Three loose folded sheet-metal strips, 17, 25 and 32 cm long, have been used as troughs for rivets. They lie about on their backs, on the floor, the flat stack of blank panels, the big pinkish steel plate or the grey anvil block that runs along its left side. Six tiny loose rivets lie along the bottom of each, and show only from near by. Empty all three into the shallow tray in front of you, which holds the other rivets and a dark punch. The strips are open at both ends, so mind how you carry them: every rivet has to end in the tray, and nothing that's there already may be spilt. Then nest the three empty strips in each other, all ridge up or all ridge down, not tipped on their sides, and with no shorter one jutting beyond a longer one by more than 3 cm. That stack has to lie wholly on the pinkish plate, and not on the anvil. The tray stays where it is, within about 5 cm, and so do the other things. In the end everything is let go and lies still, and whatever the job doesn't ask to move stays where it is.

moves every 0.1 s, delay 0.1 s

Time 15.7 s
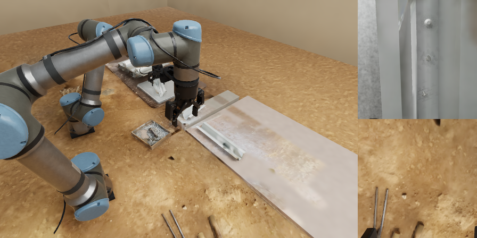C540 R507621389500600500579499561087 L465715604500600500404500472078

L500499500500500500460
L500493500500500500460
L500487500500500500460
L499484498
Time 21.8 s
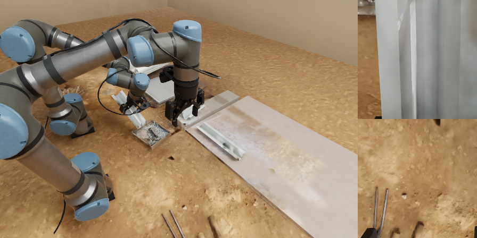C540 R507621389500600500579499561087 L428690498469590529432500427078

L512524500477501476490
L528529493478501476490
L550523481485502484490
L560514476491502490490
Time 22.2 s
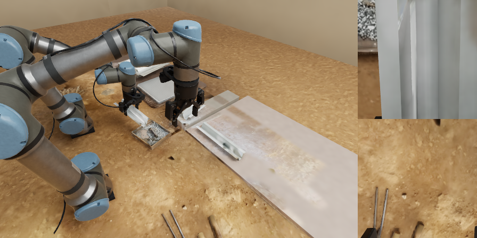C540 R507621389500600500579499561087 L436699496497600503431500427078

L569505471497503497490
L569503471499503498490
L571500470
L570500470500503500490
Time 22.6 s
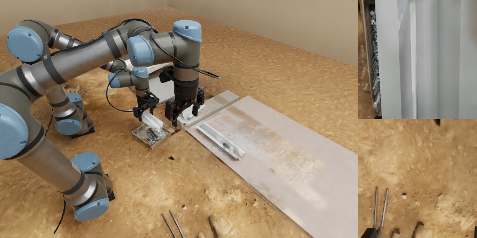C540 R507621389500600500579499561087 L461700485500600500428500430078

L571500471
L570501471500503501490
L570501470500503501490
L569501470500503500490
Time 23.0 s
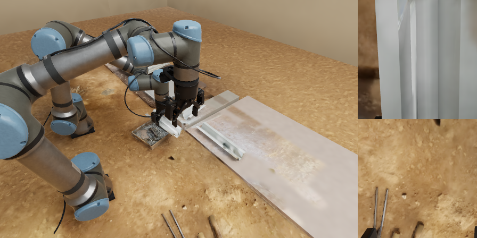C540 R507621389500600500579499561087 L487700474500600500426500433078

L569501470500503500490
L570502471
L570502470500503501490
L570502471
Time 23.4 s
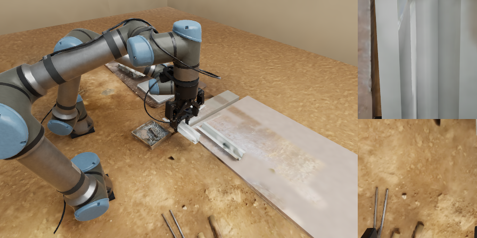C540 R507621389500600500579499561087 L513700462500600500424500435078

L569501470500503500490
L568502471500503500490
L559502474
L551503479500502501490
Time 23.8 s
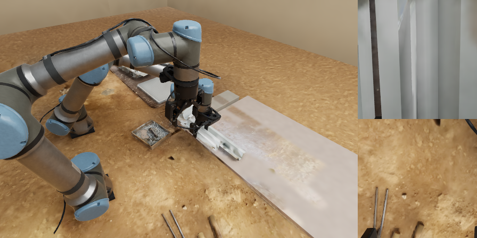C540 R507621389500600500579499561087 L538700451500600500422500438078

L531502487
L518502493
L505502497
L503502499
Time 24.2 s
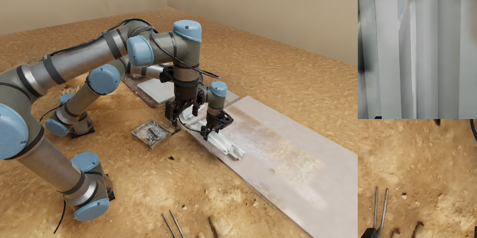C540 R507621389500600500579499561087 L547700448500600501421500439078

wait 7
L502500502
L505500504
L516500513
L526500520
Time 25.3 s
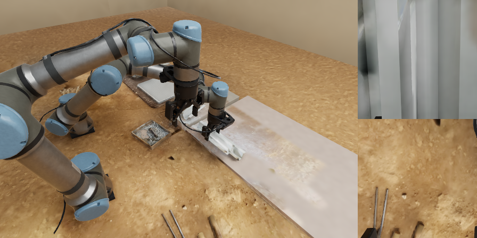C540 R507621389500600500579499561087 L549700449499600500421500439078

L532505526
L532510525
L523519518
L514525511
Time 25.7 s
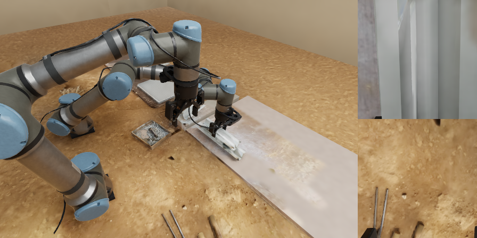C540 R507621389500600500579499561087 L560703458499600500421500439078

L504528504
L501527502
L499521500
L500516500
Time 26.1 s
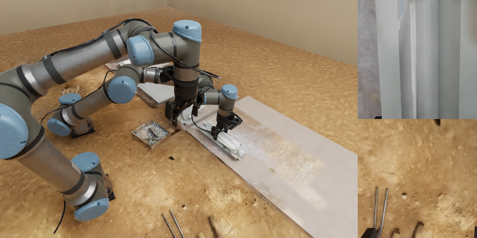C540 R507621389500600500579499561087 L561713459499600500421500439078

L500509500
L500506500
L499503500
L499502500
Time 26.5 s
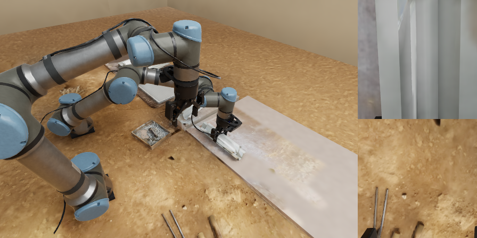C540 R507621389500600500579499561087 L561715459500600500421500439078

hold
hold
hold
L500500500500500500514
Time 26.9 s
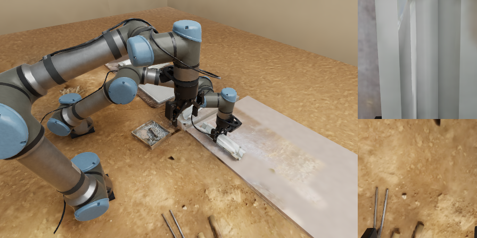C540 R507621389500600500579499561087 L561715459499600500421500439078

L500499500500500500509
L500495500500500500509
L500492500500500500508
L500474501500498499500
